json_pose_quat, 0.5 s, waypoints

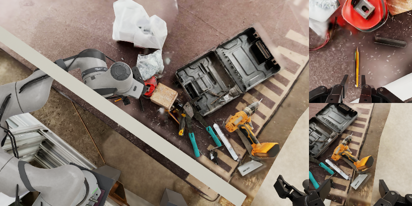R 349 -462 388, 48 1 -88, 0 -100 -1, 88. L 461 232 61, -7 8 -99, -71 -70 0, 26. Camera 292 2 1257, 16 6 -99, 36 -93 0
{"right": {"position": [0.349, -0.462, 0.388], "rotation": [0.005, -0.969, 0.004, -0.246], "gripper": 0.088}, "left": {"position": [0.461, 0.232, 0.061], "rotation": [0.020, -0.921, 0.386, 0.049], "gripper": 0.026}}

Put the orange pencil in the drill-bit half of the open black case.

{"left": {"position": [0.458, 0.231, 0.020], "rotation": [0.021, -0.919, 0.391, 0.046]}}
